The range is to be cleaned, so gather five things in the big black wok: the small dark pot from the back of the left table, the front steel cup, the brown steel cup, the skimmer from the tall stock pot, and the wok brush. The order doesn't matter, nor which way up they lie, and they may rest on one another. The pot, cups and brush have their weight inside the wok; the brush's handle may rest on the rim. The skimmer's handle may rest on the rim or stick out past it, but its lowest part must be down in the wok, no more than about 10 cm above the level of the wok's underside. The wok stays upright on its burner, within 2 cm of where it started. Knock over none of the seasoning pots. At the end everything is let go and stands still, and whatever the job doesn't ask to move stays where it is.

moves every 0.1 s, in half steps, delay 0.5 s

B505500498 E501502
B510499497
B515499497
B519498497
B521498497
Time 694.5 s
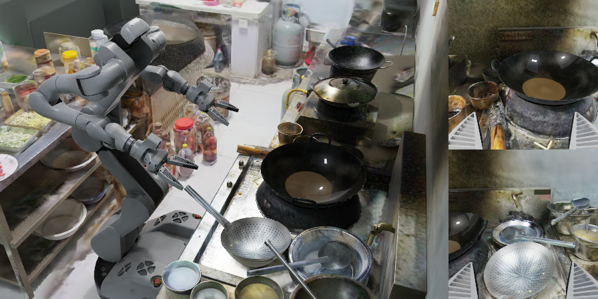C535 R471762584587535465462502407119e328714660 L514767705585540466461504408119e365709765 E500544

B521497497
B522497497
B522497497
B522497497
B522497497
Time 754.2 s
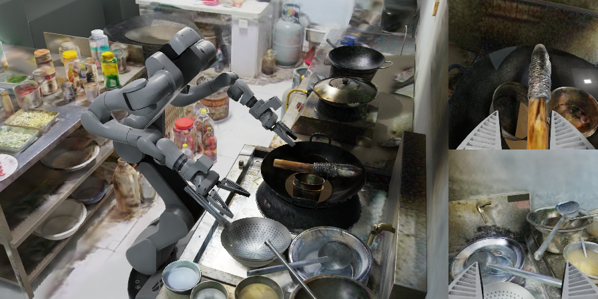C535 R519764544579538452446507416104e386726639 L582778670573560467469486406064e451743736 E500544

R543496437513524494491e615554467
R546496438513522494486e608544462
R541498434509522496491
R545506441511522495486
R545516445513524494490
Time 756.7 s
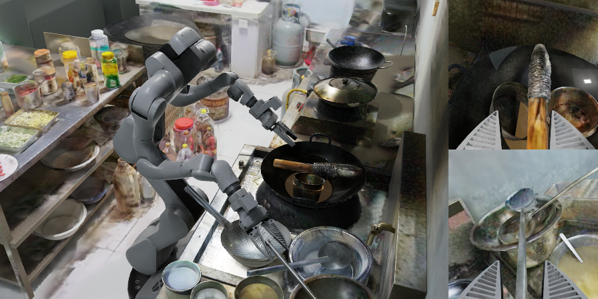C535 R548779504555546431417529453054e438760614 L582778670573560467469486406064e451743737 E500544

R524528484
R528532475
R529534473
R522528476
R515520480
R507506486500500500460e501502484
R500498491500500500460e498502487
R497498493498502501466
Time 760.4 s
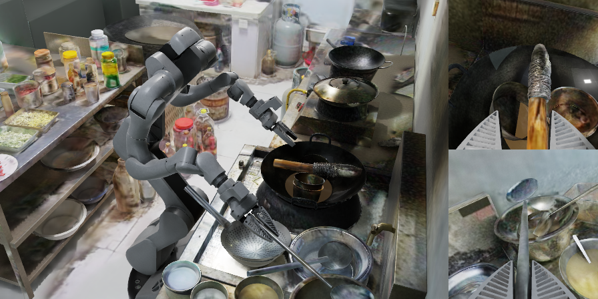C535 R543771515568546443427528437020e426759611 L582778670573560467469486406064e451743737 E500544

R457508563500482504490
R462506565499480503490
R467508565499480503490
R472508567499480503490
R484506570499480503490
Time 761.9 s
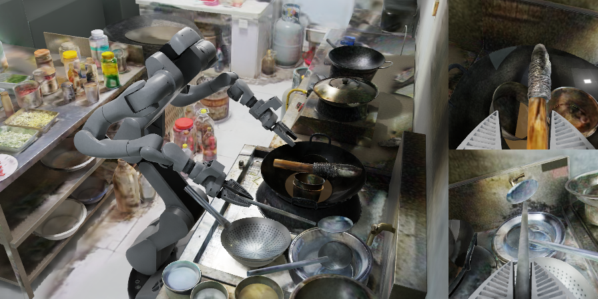C535 R528773563585550482466524409020e381737613 L582778670573560467469486406064e451743736 E500544

R529496566498480501490
R531502565498480501490e528524456
R532510562498480501490
R534520552490480507490
R535526550484478512490
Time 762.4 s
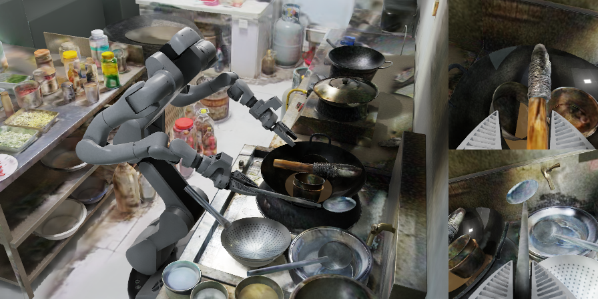C535 R534773580585552496481523405020e383741604 L582778670573560467469486406064e451743736 E500544

R539526545482478513490
R541530540481478511490
R535536527486482509490e571520435
R526544517489488505490e538502431
R515546499492496502490
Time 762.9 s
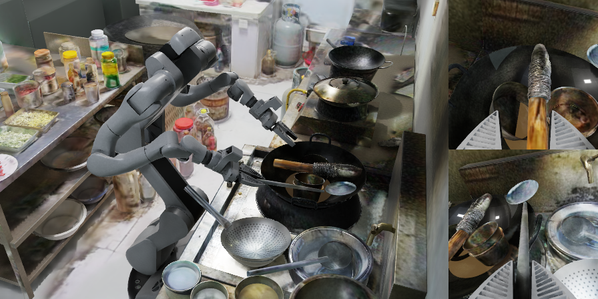C535 R541777596583556509497519402020e394748594 L582778670573560467469486406064e451743736 E500544

R505544497
R500540500e481484469
R495540504e484484472
R496524497499500503519
R496512497499500503519
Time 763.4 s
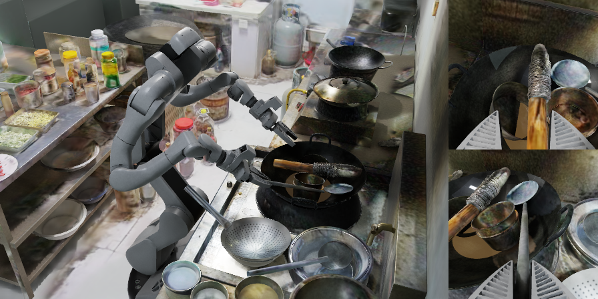C535 R548786605576564513511508401020e411755582 L582778670573560467469486406064e451743736 E500544

R497506499500500500517
R497506499
R496506500
R497506499
R498504501
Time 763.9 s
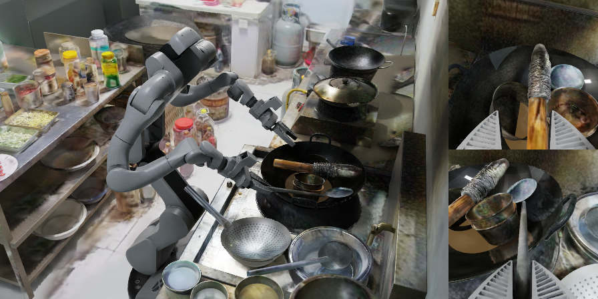C535 R549793604576564513511507401028e408753577 L582778670573560467469486406064e451743736 E500544

R488488499
R481474498
R470450492
R463434487
R465430479e507496481
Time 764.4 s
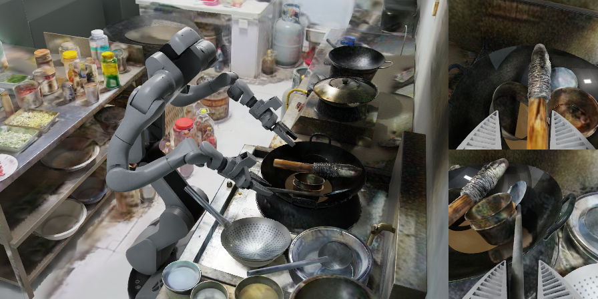C535 R549794604576564513511507401037e407752577 L582778670573560467469486406064e451743736 E500544

R474430468e523498469
R484444466
R492456473
R498474486e513494472
R502488495e503490474
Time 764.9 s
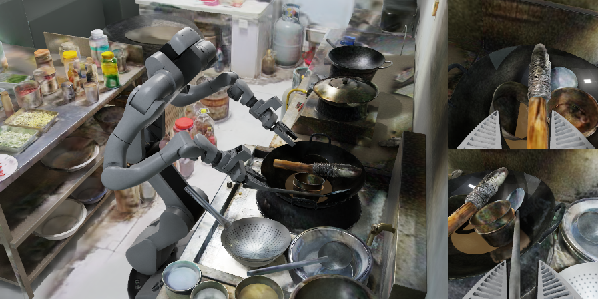C535 R543782601576564513511508401037e406752577 L582778670573560467469486406064e451743736 E500544

R503496496
hold
hold
hold
hold
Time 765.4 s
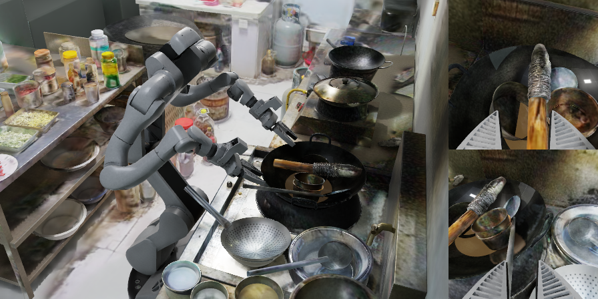C535 R539772596576564514511508401037e410752572 L582778670573560467469486406064e451743736 E500544

hold
hold
hold
hold
hold
hold
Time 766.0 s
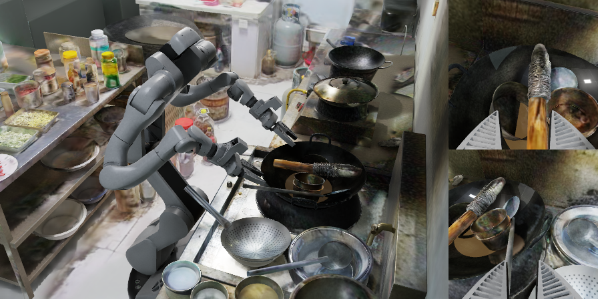C535 R540772595576564513511507401037e410751570 L582778670573560467469486406064e451743736 E500544

hold
hold
hold
hold
hold
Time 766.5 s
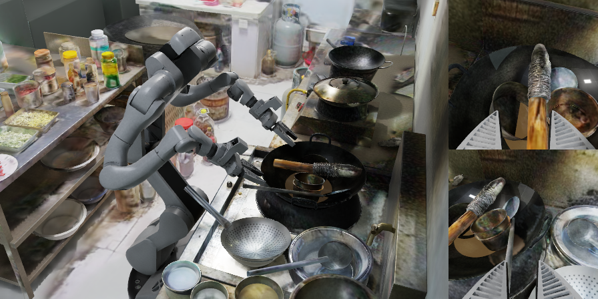C535 R540771595576564513511507401037e410751570 L582778670573560467469486406064e451743736 E500544

hold
hold
hold
hold
hold
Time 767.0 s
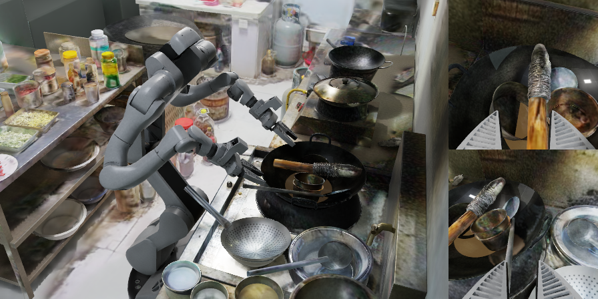C535 R540771595576564513511507401037e410751570 L582778670573560467469486406064e451743736 E500544

done
